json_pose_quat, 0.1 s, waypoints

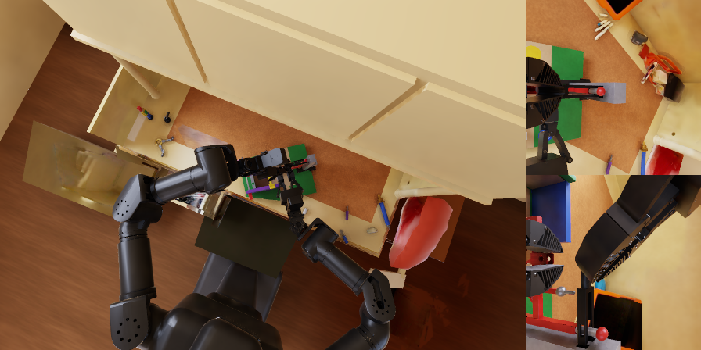R 577 22 124, 79 55 -26, 57 -82 0, 14. L 583 18 186, 39 -57 -72, -82 -58 1, 10. Camera 413 46 1126, 11 4 -99, 38 -93 0
{"right": {"position": [0.577, 0.022, 0.124], "rotation": [0.182, -0.758, -0.235, -0.581], "gripper": 0.014}, "left": {"position": [0.583, 0.018, 0.186], "rotation": [0.177, 0.825, -0.424, 0.330], "gripper": 0.010}}

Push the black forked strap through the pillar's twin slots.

{"right": {"position": [0.577, 0.022, 0.125], "rotation": [0.184, -0.759, -0.239, -0.577], "gripper": 0.000}, "left": {"position": [0.583, 0.016, 0.187], "rotation": [0.171, 0.822, -0.427, 0.335], "gripper": 0.000}}
